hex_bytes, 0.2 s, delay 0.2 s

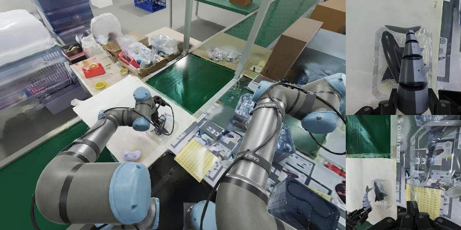R 376 570 464, -37 86 35, 65 51 -56, 2. L -91 802 568, 17 97 17, 81 -4 -58, 47. Camera 972, 0 78 62, 100 -1 0

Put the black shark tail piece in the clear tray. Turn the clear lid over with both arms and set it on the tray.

7D97D2806811803820FFF801816834800800800EC6
